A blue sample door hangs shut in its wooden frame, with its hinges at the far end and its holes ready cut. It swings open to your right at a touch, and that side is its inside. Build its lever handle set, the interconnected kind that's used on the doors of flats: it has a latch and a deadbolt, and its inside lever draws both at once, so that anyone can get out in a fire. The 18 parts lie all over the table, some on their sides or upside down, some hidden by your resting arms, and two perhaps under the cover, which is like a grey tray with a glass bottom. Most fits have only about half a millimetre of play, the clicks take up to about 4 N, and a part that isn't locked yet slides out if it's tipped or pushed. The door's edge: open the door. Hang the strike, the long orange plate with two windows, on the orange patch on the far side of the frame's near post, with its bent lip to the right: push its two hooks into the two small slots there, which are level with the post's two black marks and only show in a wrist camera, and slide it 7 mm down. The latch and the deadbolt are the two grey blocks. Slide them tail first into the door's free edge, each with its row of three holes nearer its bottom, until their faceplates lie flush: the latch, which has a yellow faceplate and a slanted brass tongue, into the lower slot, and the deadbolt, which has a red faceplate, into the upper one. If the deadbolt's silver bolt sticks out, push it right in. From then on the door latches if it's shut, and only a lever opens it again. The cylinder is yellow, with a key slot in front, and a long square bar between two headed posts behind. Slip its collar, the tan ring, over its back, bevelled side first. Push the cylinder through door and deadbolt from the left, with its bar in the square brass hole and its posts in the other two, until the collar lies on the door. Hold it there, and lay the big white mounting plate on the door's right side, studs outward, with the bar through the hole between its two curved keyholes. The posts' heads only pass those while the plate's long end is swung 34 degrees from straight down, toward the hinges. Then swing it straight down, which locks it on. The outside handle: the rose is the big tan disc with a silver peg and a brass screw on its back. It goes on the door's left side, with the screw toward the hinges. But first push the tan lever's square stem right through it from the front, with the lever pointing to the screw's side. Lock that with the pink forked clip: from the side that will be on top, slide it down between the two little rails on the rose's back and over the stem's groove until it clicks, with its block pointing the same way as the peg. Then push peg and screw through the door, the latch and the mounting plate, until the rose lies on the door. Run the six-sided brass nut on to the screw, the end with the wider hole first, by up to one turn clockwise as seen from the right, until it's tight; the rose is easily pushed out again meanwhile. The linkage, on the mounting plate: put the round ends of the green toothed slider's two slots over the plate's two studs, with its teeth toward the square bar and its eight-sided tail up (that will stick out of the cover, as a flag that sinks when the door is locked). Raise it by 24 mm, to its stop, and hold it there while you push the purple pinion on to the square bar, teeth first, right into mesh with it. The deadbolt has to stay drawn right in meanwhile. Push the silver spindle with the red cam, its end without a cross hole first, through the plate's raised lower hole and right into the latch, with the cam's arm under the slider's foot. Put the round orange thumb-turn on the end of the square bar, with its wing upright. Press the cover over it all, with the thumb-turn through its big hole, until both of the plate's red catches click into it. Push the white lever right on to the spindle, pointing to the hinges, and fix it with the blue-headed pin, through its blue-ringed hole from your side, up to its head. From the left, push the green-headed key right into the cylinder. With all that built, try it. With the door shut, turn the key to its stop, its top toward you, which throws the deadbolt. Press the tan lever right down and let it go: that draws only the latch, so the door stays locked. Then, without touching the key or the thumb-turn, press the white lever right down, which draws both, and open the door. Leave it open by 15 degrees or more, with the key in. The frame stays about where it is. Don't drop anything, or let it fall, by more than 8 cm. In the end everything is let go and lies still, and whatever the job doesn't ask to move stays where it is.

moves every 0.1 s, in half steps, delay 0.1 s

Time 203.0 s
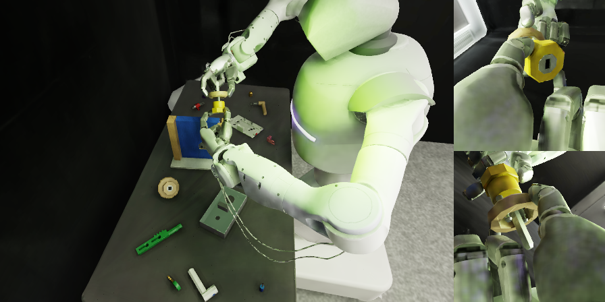C546 R492621430505548412600500505057e560581536 L492630419528477593421551536042e559612314

R501506496
hold
hold
hold
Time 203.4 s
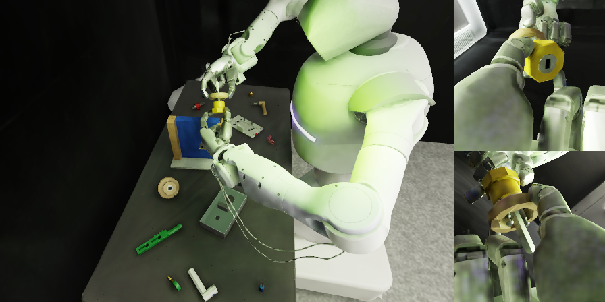C546 R492622430505548412600500505057e559581536 L492630419528477593421551536042e559612314

hold
R501504496499500498490
R502508494
R502506494
R500504494
R500506494
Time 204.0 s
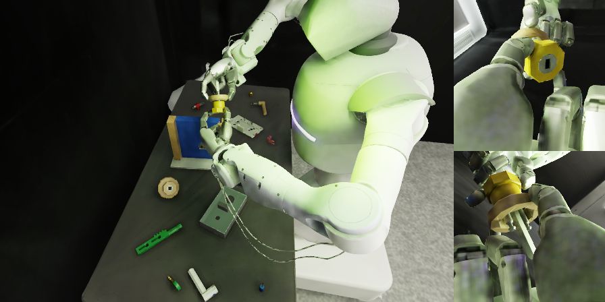C546 R492623429505547412600499505057e559582535 L492630419528477593421551536042e559612314

R501506496
R501506496
R501504496
R501504496
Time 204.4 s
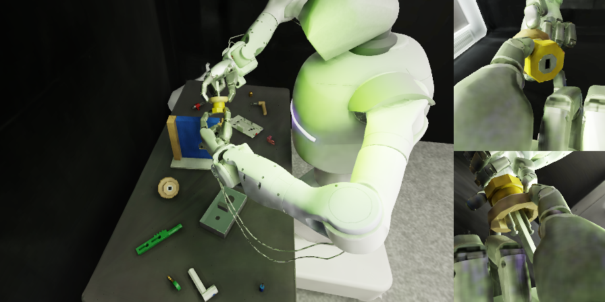C546 R492624428505547412600499505057e558582535 L492630419528477593422551536042e559612314

R501504496
R502506494
R501506496
R501506496
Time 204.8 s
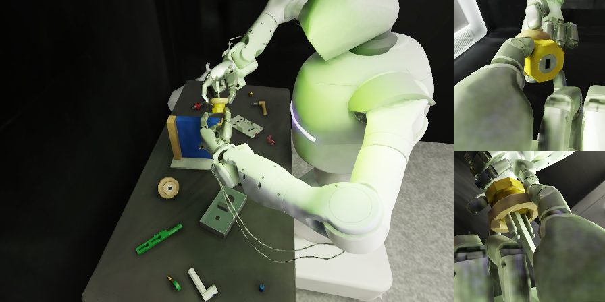C546 R492625427505547412600499505057e557583534 L493630419528477593422551536042e559612314

R501506496
R502506494
R502506494
R501506496
